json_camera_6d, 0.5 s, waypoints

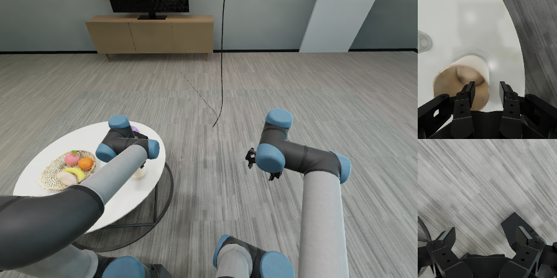R 214 139 744, 0 70 71, 76 46 -46, 85. L -370 130 941, 0 70 72, 88 34 -33, 36. Camera 881, 0 -70 -72
{"right": {"position": [0.214, 0.139, 0.744], "rotation": [0.652, -0.540, 0.532, 0.758, 0.462, -0.461], "gripper": 0.085}, "left": {"position": [-0.370, 0.130, 0.941], "rotation": [0.471, -0.633, 0.614, 0.882, 0.337, -0.329], "gripper": 0.036}}

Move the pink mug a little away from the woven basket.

{"right": {"position": [0.214, 0.139, 0.744], "rotation": [0.652, -0.540, 0.532, 0.758, 0.462, -0.461], "gripper": 0.085}, "left": {"position": [-0.370, 0.143, 0.951], "rotation": [0.471, -0.631, 0.617, 0.882, 0.337, -0.330], "gripper": 0.033}}
